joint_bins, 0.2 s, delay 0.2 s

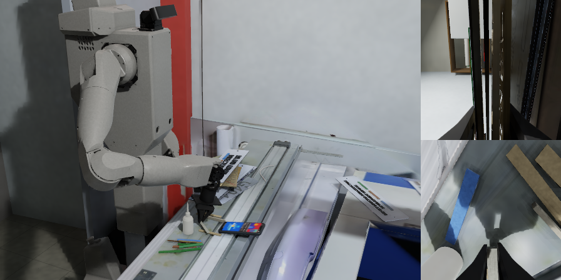R joints -33 -50 70 106 33 -15 88, 376 -190 23, -22 -10 -97, 75 61 -24, 10. L joints -40 43 -32 -110 -59 29 -41, 263 196 48, 98 -17 -3, -3 0 -100, 30. Camera 936 -1583 896, -33 88 -34, 94 35 0

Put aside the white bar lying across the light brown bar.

120 127 140 132 131 146 126 0 128 128 128 128 128 128 128 0
